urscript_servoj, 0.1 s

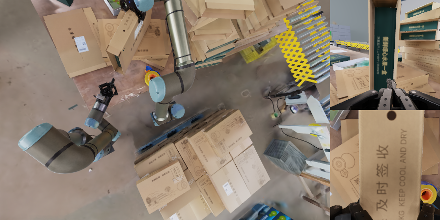R joints 84 -70 50 -71 -90 -136, 626 -261 726, -1 0 -100, -77 -64 1, 72. L joints 22 -82 154 -244 -69 -184, 374 4 580, 67 -73 -13, -74 -67 3, 0. Camera 79 -13 1509, -3 -22 -97, -43 -88 21
servoj([1.4632, -1.2176, 0.8801, -1.2350, -1.5663, -2.3655]) # right
rq_move(45) # right
servoj([0.3783, -1.4396, 2.6867, -4.2529, -1.2107, -3.2155]) # left
rq_move(255) # left

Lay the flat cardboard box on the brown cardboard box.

servoj([1.4650, -1.2347, 0.9309, -1.2764, -1.5697, -2.4017]) # right
rq_move(108) # right
